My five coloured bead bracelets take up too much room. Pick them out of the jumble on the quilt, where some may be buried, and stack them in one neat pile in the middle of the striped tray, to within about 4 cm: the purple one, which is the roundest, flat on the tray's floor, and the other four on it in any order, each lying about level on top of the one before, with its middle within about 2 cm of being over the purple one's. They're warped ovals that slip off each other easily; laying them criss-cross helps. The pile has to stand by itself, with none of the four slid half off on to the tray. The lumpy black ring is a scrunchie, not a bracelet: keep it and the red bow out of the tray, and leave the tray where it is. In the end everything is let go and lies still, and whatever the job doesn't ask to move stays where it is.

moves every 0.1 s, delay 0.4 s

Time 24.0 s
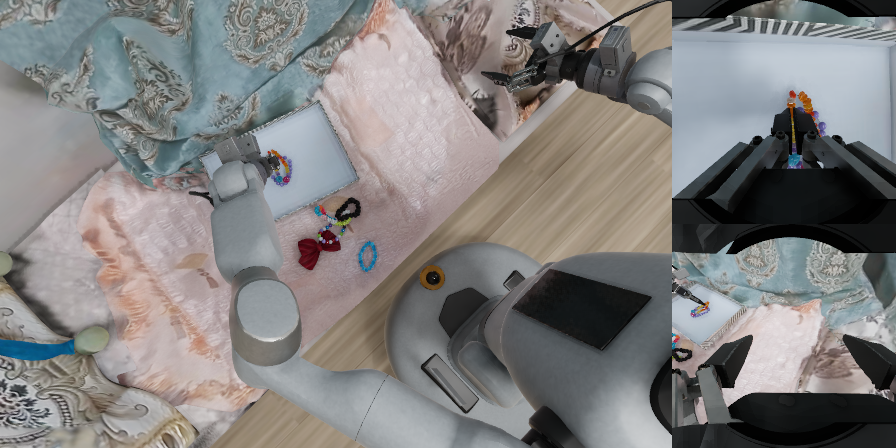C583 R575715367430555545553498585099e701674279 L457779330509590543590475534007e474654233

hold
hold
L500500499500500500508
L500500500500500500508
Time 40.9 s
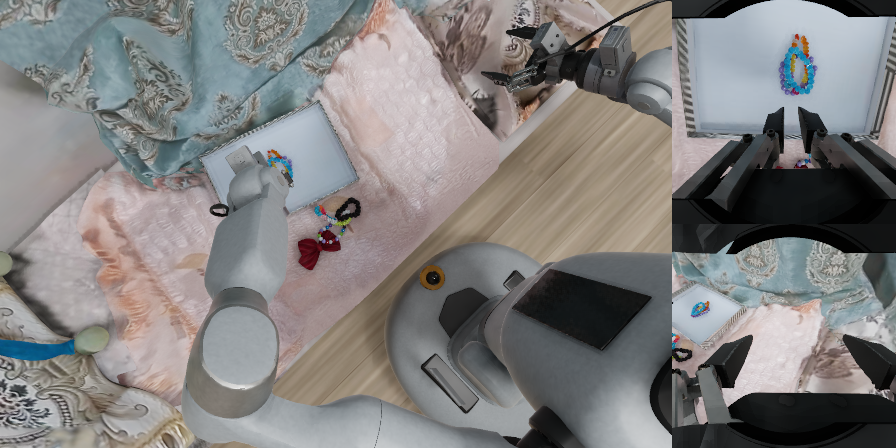C583 R575715367430555545553498585099e701674279 L465760307498597525584488552018e468624225

L527506469497493501500e492515478
L528507473498493500500
L526506477498494500500
L521506479498495500500
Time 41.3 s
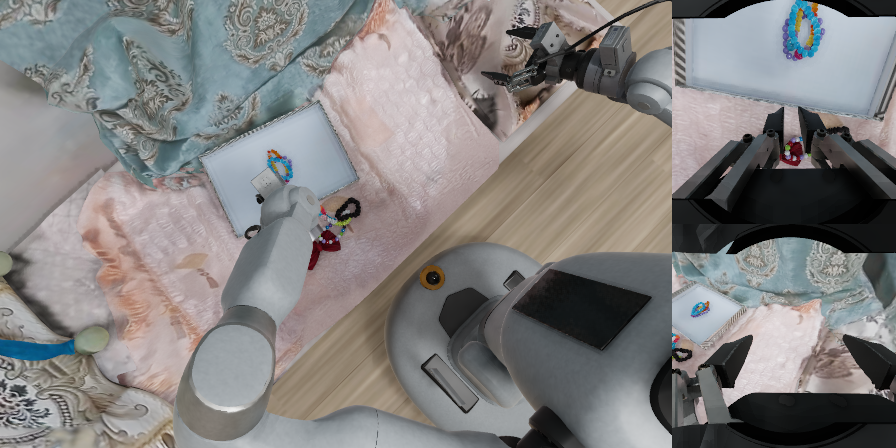C583 R575715367430555545553498585099e701674279 L474762295492597521578493562018e467623220

L517505483499496500500e496515487
L511503488e496516486
L509504493499498500500
L507504495500498501500
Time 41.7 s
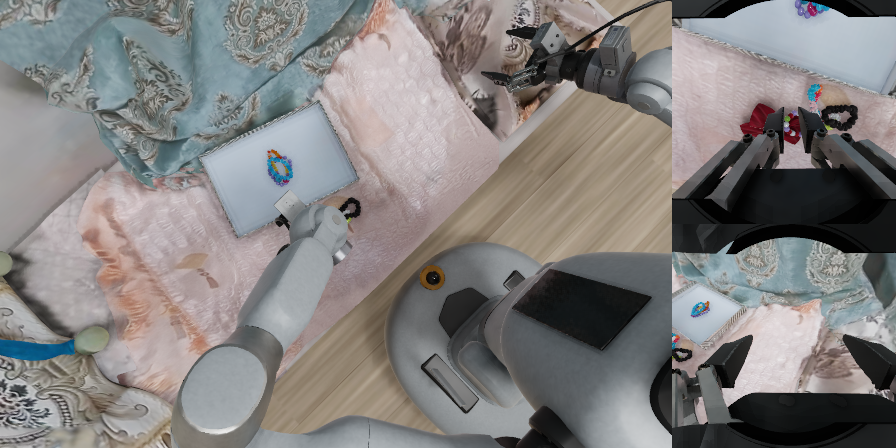C583 R575715367430555545553498585099e701674279 L483764285489598517572496570018e465627214

L507505494500498501500e499511495
L506504493499498500500e499512493
L506503495
L505503497500498500500
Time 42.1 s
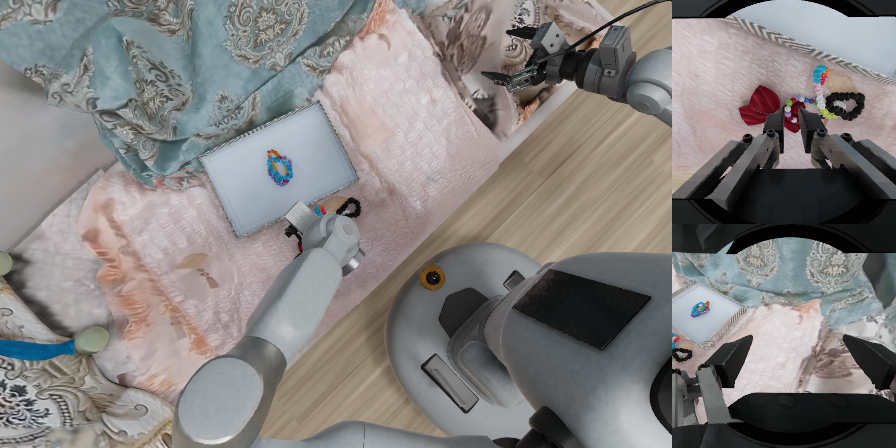C583 R575715367430555545553498585099e701674279 L487766280488598515569497573018e464632211

L505504496
L504503496
L503501498e499508495
Le499507495
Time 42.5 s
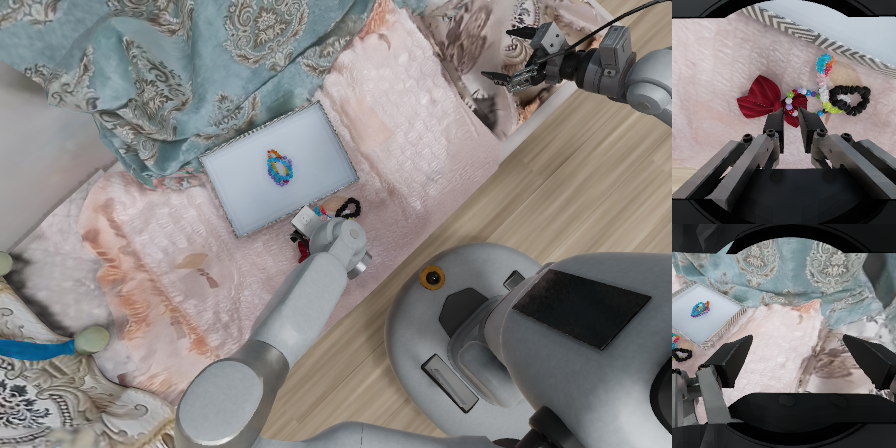C583 R575715367430555545553498585099e701674279 L489768278487598514567498574018e464635210

hold
hold
hold
hold
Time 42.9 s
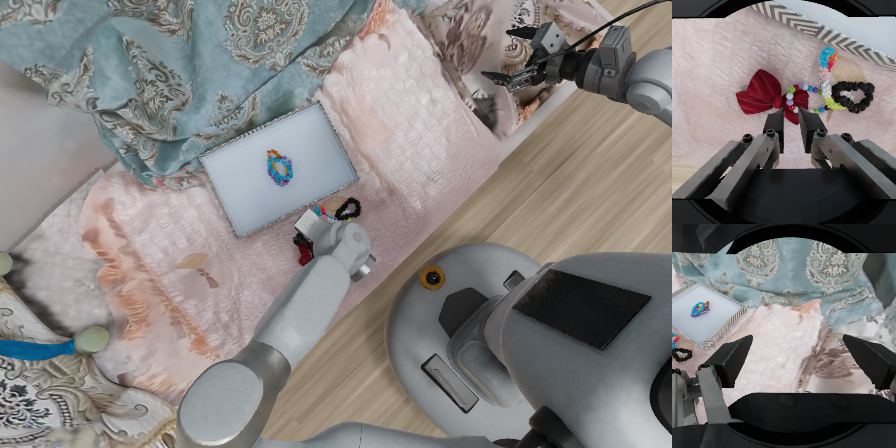C583 R575715367430555545553498585099e701674279 L490769276487598513566499575018e464637209

hold
L497511502500499501500
L495522504
L495525504
L494522503e503519503
L495516503e502516500
L497511502
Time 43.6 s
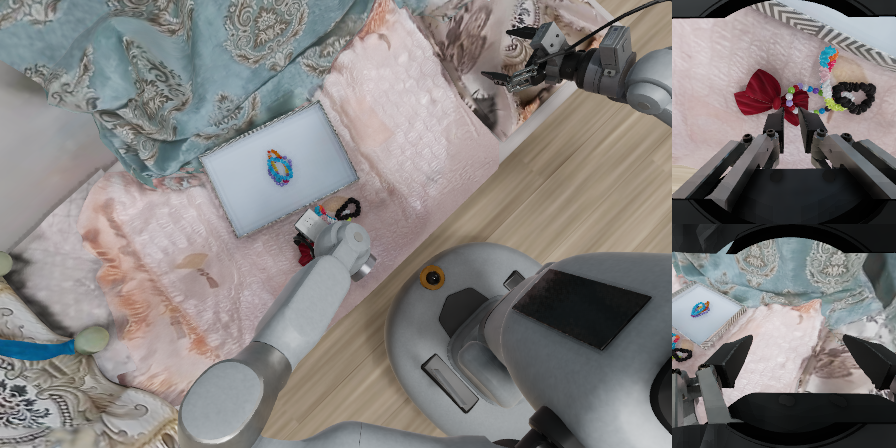C583 R575715367430555545553498585099e701674279 L490771277486598514566499575018e464639209

L497505502500500500494
L500501502500500500494
L500500502500500500490
L500500502500500500492
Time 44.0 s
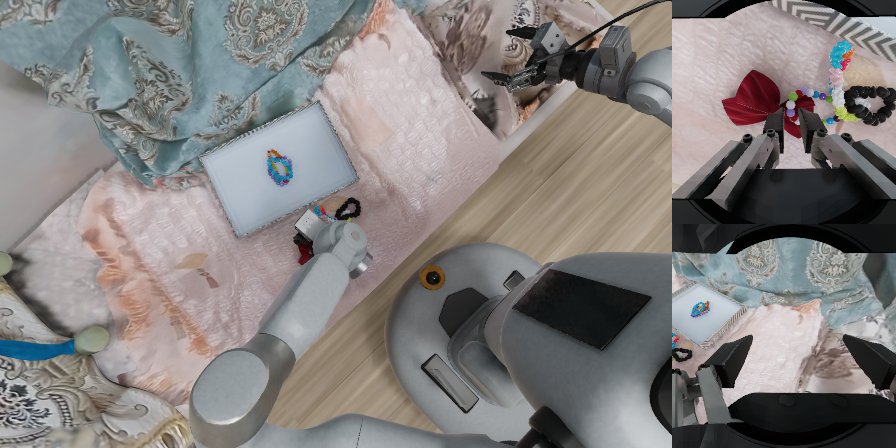C583 R575715367430555545553498585099e701674279 L489779278486598513566499575018e465645211

L500500501500500500494
L500500501500500500495
L500500501500500500495
L500500501500500500495
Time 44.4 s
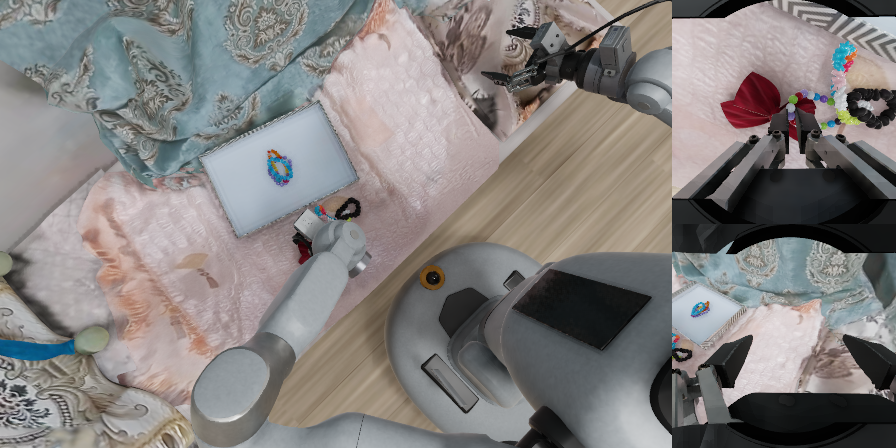C583 R575715367430555545553498585099e701674279 L488780278486598513566499575010e465646211

L498498495500500500504
L496497488
L495493483
L496489483
L499482490
L501478496e497492483
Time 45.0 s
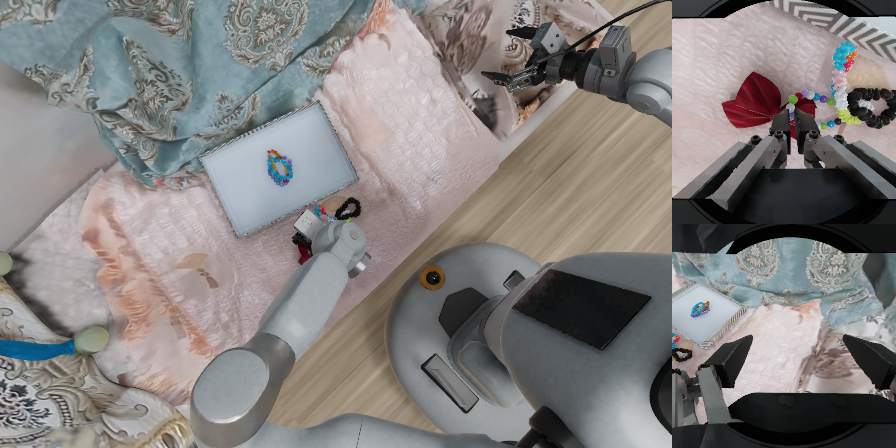C583 R575715367430555545553498585099e701674279 L488779277486598513566500575008e465645210

L502486500e499497489
L501495501
hold
hold
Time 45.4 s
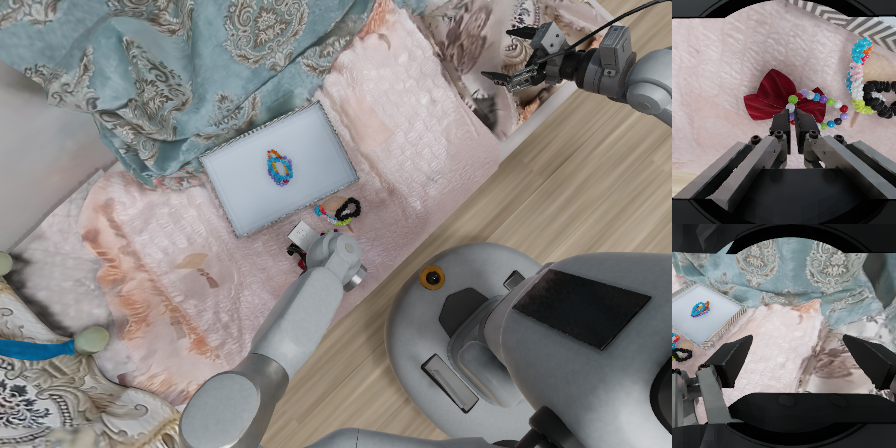C583 R575715367430555545553498585099e701674279 L486774272486598513566500575008e463642204

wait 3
L494489510500495498500
L487477521500489496500
L478477532501488497500
L478484533501489497500e501510503
L481490528501490497500e502517501
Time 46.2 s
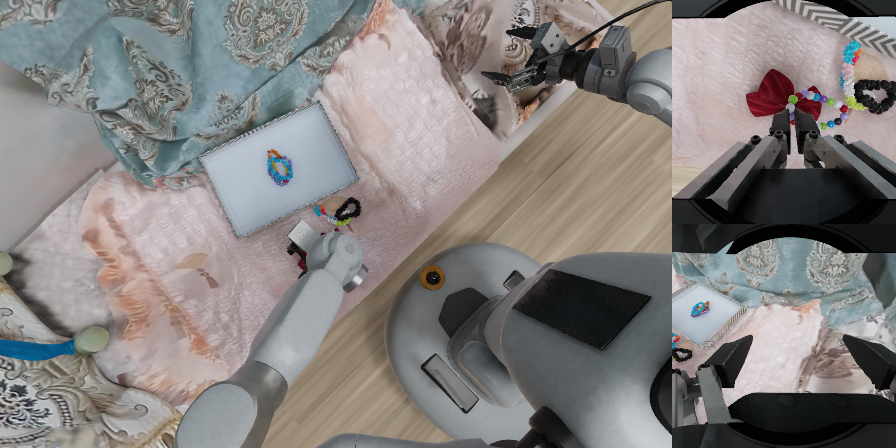C583 R575715367430555545553498585099e701674279 L487771272487598512565499576008e463641202

L481494528501489497500
L480497529500489497500
L480498530500490497500e505522512
L478500529500489497500e507530510
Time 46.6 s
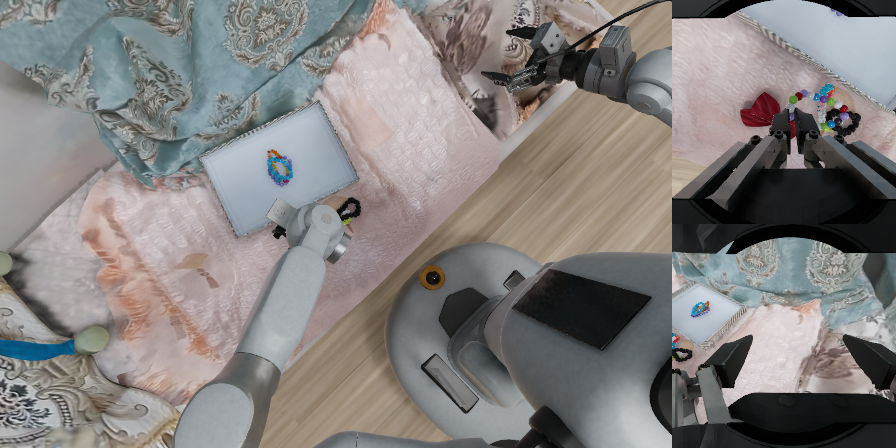C583 R575715367430555545553498585099e701674279 L481764281490599511554496584008e463640203

L480503528500488496500
L482502527500490497500
L485502516500494499500e507521508
L489503512500495499500e508526503
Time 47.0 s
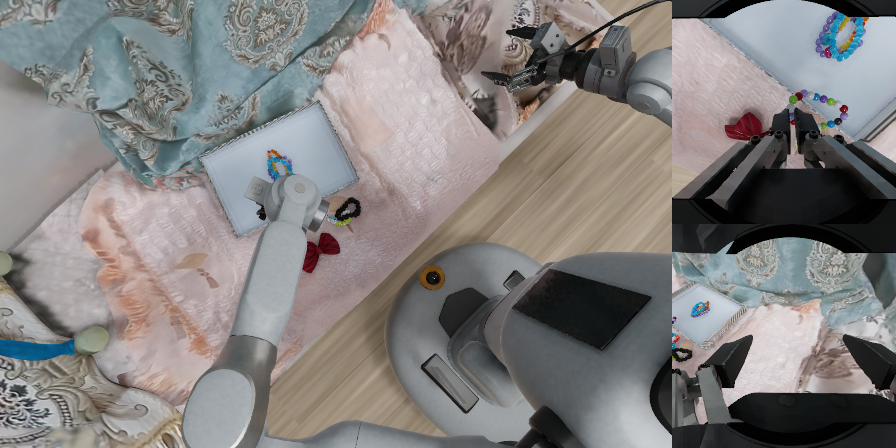C583 R575715367430555545553498585099e701674279 L474762294494599510540493591008e464647208

L493504512500494497500
L492502513500494498500
L491501510500495499500e508518506
L493502507499497499500e508521503
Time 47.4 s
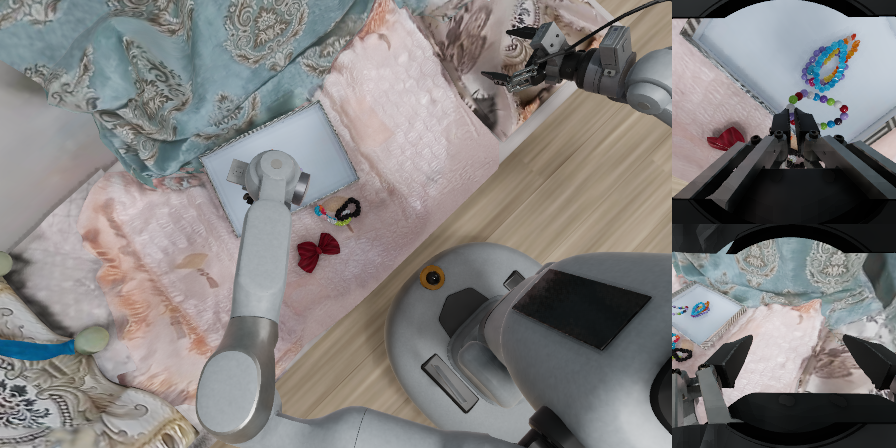C583 R575715367430555545553498585099e701674279 L468762303495599510531492595008e467654212

L497503507500497498500
L496502507500497499500
L496502506500497499500
L497502506500497499500e507514505
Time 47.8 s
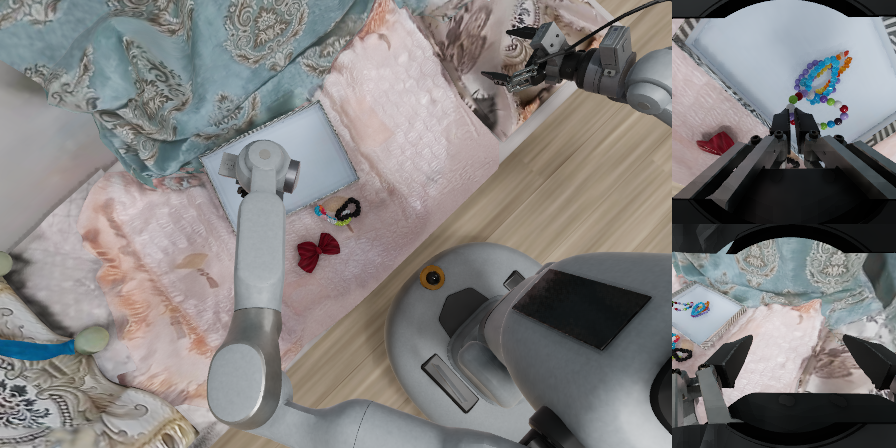C583 R575715367430555545553498585099e701674279 L465762308497599510524491597008e470661215

L497501505e507515502
L500502502
hold
hold
